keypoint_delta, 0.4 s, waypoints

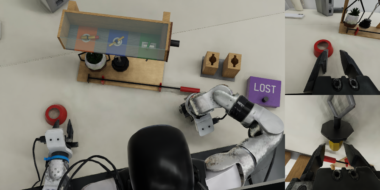R 144 1071 266, -11 97 22, -90 0 -44, 46. L -234 1046 206, -4 40 92, 100 -1 5, 28. Camera 1085, 0 96 27, 100 0 0

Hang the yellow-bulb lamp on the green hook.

R500500500496500498504500502 L479499480492508499484508493
